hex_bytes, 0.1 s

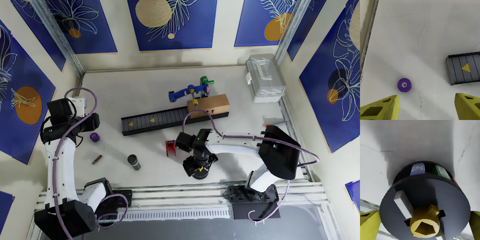R 59 886 312, 0 100 -1, 87 0 50, 84. L -398 713 455, -8 73 68, 99 0 11, 51. Camera 941, -3 85 53, 100 3 0

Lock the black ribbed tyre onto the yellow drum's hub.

8008008008047FC8E9388800800800800800800754
